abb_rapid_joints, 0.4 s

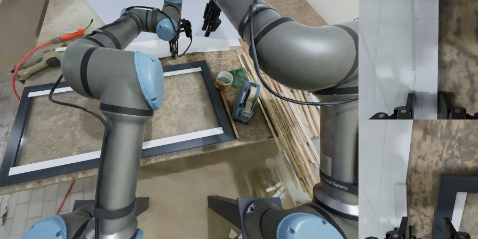R joints -75 -143 -40 -85 106 93, 825 -144 162, -5 25 -97, -98 -21 0, 45. L joints -101 -151 -45 -67 94 67, 841 26 18, 12 2 -99, -97 -21 -12, 36. Camera 121 -1 650, 41 -1 -91, -1 -100 1
T_ROB_R: MoveAbsJ [-75.0,-143.4,-39.7,-85.0,106.2,93.3], vmax, fine, tool0;
T_ROB_R: g_MoveTo 44.7;
T_ROB_L: MoveAbsJ [-101.0,-151.3,-45.4,-66.7,94.1,67.2], vmax, fine, tool0;
T_ROB_L: g_MoveTo 35.7;

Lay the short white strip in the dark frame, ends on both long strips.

T_ROB_R: g_MoveTo 44.6;
T_ROB_L: MoveAbsJ [-101.0,-151.5,-45.3,-66.6,94.1,67.2], vmax, fine, tool0;
T_ROB_L: g_MoveTo 36.1;
